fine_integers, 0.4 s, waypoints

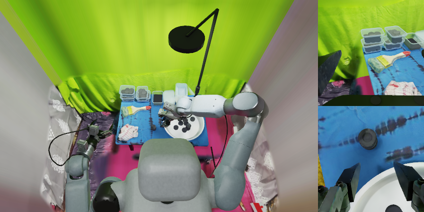R 480 0 82, 11 41 -90, 96 -27 0, 48. L 423 327 248, 93 -26 -26, -27 -96 -1, 101. Camera -104 22 1216, 54 -1 -84, -3 -100 -1
48039,-43,8183,-22600,-17029,-5021,4764,42257,32745,24793,23488,-3327,18023,10140

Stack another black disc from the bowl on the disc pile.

47583,-10792,6516,-22949,-16763,-5040,4761,42257,32745,24793,23488,-3327,18023,10140
